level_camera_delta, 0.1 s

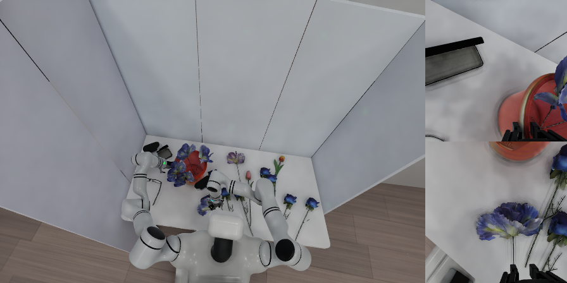R 40 1259 350, 5 100 -6, 81 -1 58, 25. L -207 1204 577, 33 89 33, 92 -38 11, 21. Camera 1361, 1 85 53, 100 -1 0

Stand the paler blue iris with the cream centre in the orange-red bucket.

R498499498500499500499 L500500500500500500479
